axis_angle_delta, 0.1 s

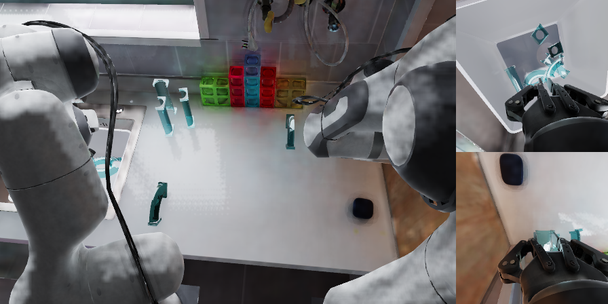R 446 -202 286, 17 3 -99, 5 100 3, 42. L 442 573 150, 4 16 -99, 34 92 17, 19. Camera -106 -12 1117, 53 11 -84, 10 -99 -6

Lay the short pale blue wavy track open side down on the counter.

right position: 0.4 -0.8 -2.5; rotation: -0.60 0.42 0.67 4.4; gripper: 0.2
left position: 0.9 1.3 -2.4; rotation: 0.26 0.30 -0.92 14.6; gripper: 2.0
